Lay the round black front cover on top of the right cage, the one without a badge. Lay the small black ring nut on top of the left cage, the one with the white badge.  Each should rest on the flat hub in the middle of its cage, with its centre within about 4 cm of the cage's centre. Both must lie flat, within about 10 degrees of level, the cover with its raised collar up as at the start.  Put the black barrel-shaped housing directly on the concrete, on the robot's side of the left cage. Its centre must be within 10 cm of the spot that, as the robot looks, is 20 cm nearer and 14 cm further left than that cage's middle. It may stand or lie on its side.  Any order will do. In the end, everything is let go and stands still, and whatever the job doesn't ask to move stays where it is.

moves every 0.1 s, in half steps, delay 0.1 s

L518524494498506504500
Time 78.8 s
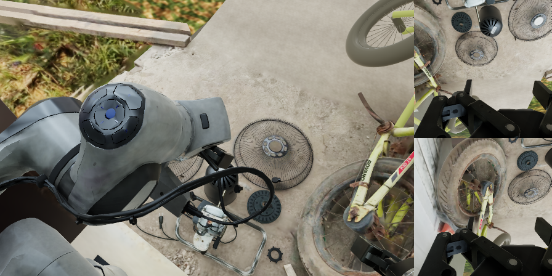C560 R578646274525588540417499556088e483602156 L499646329526588540419497559088e398599219

L535548489495514507500
L552568482494520510500
L549556485495520507500
L554560482492522507500
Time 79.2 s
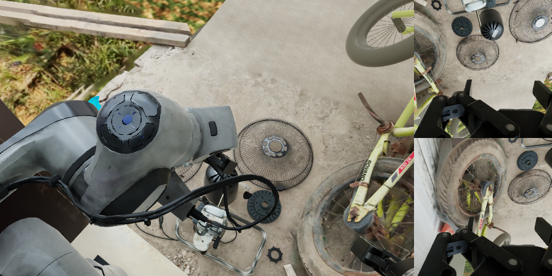C560 R578646274525588540417499556088e483602156 L503653327524590537422495563088e399596222

L557562483492524507500
L564570479491528508500
L552554482494522506500
L555558480492522507494
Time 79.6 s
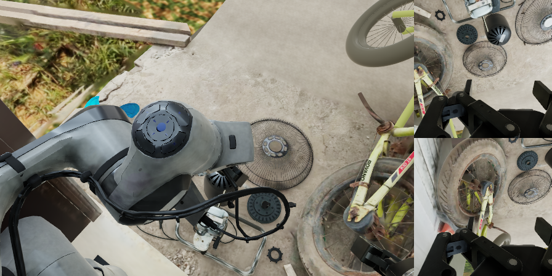C560 R578646274525588540417499556088e483602156 L509662325523592532429494570088e403590229

L557560479492524507494
L564568475491526508494
L552552479491522505500
L555556480491522505500
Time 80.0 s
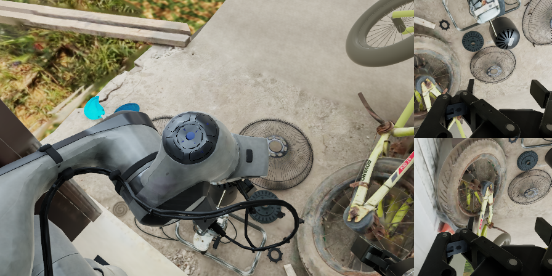C560 R578646274525588540417499556088e483602156 L516672323522594528436492577082e408584236

L561556481490524506500
L568562477491526508500
L558548480491520505500
L561554481490520506495
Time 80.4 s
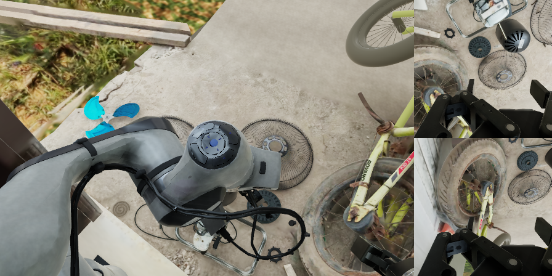C560 R578646274525588540417499556088e483602156 L521679321520595523443492582082e415579243

L563558482491522508495
L567566480491526508500
L555550484492522507500
L555556484492522507500
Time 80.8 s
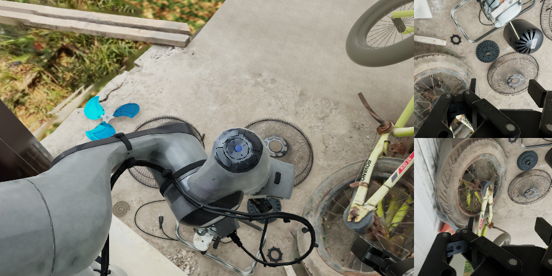C560 R578646274525588540417499556088e483602156 L527688318518597518451493587077e424576252

L557560483491524508500
L561570481492528509500
L550554487495522507500
L551560489495522507500
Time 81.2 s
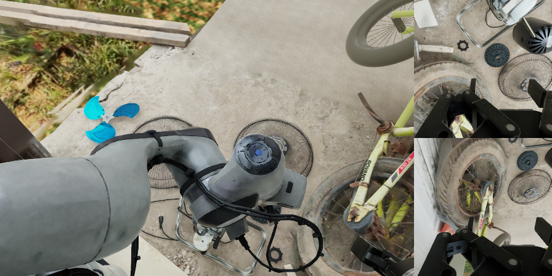C560 R578646274525588540417499556088e483602156 L533697315515598512459495591077e434574260

L550566490496524509500
L553574488494528510500
L543558491495524507500
L545564490495524507494
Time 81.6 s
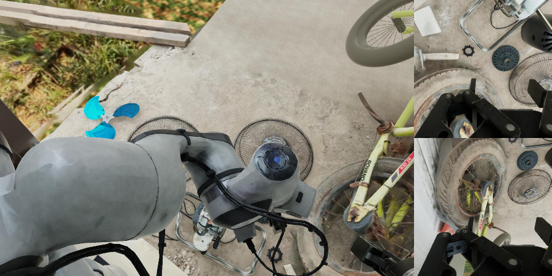C560 R578646274525588540417499556088e483602156 L539709312511599507469497595077e446575270

L545568490496526509494
L548578486494528510494
L541560490495522507500
L542566489496522505500
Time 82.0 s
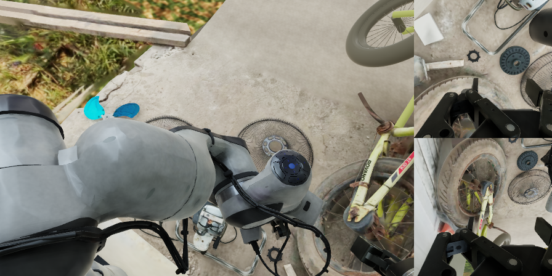C560 R578646274525588540417499556088e483602156 L542717311507600503477498597071e454577278

L541572490498522504500
L541582488500524504500
L533564490499518503500
L534570492501516502500
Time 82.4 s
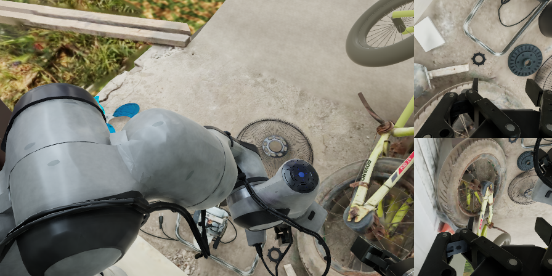C560 R578646274525588540417499556088e483602156 L546728308505600501486500599071e463582285

L533574493503514501500
L533582493504514502500
L528564493503510501500
L529570490503510501500
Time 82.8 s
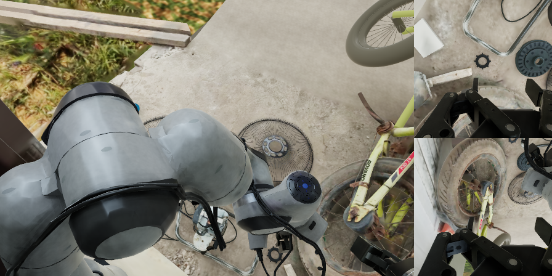C560 R578646274525588540417499556088e483602156 L549738306504600500494500600071e472588291

L527576491503512501500
L527586491504514502500
L524566493503510501500
L524572493503510501500
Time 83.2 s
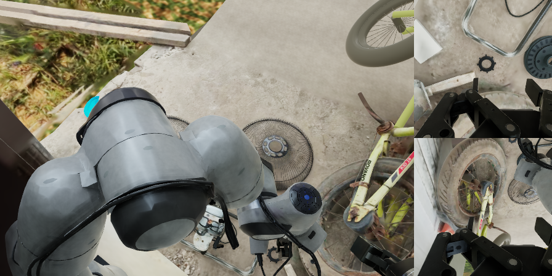C560 R578646274525588540417499556088e483602156 L552751304502600499500501600071e481595294

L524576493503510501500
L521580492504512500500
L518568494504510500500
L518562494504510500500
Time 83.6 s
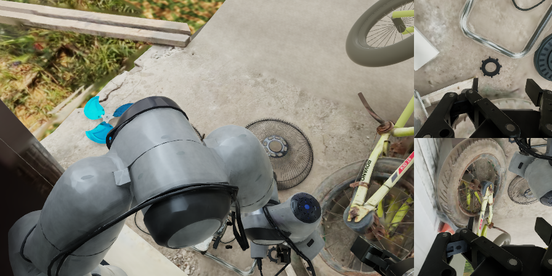C560 R578646274525588540417499556088e483602156 L553760302501600499505501600071e487602296

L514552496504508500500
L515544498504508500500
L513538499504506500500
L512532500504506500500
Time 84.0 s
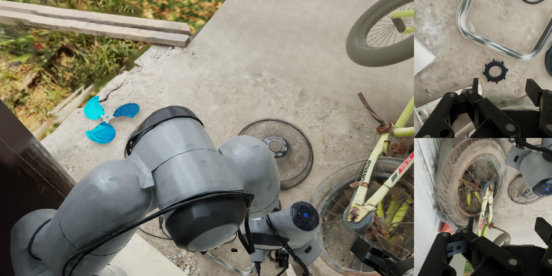C560 R578646274525588540417499556088e483602156 L554768301500600499509501600071e493608296

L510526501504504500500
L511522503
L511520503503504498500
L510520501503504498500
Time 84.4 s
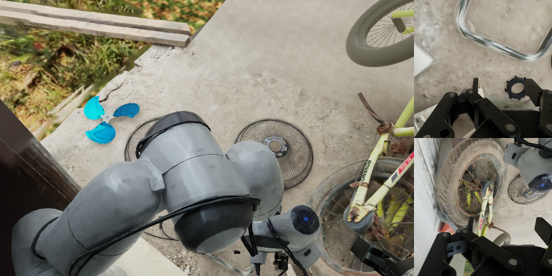C560 R578646274525588540417499556088e483602156 L554772300500600499510501599071e495612296

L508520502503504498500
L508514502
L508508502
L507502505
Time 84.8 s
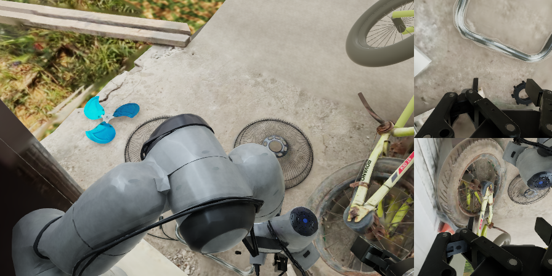C560 R578646274525588540417499556088e483602156 L554775300500600499511501599071e496614297

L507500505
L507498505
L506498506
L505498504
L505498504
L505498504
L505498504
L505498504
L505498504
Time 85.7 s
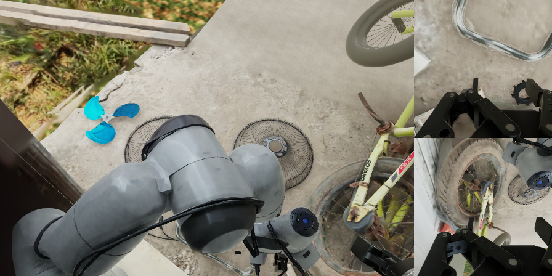C560 R578646274525588540417499556088e483602156 L555775300500600499512501599071e497614296

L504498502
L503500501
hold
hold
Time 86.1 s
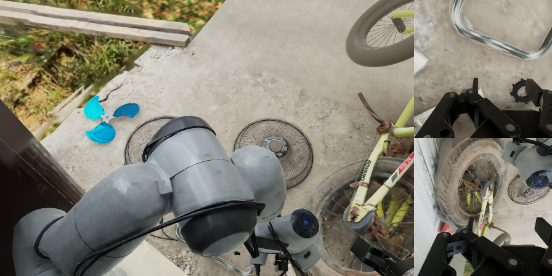C560 R578646274525588540417499556088e483602156 L555775300500600500512500599071e497614296

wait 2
L518500519500500496500
L532498535498500489500
L540500546497500488500
L531502538497502490500
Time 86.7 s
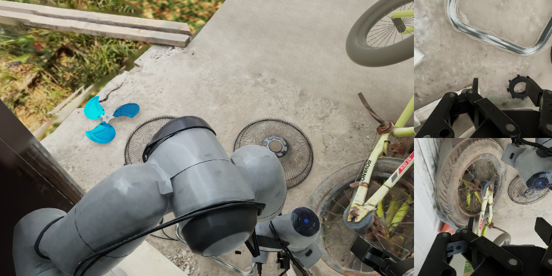C560 R578646274525588540417499556088e483602156 L558774302503600501511499599071e497615296

L526506536496504493500
L523506528496506493500
L525504523495506491500
L524504518495506491500
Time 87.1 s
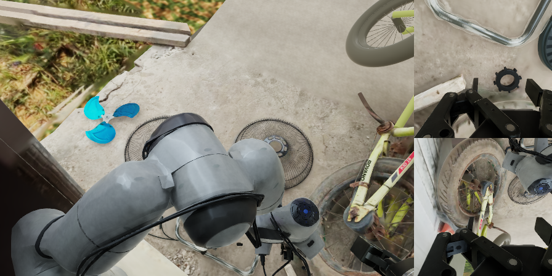C560 R578646274525588540417499556088e483602156 L562775308507600502510497599071e497616299

L521502516494506494500
L517502513494506494500
L517502513494506494500
L517502513494506494500
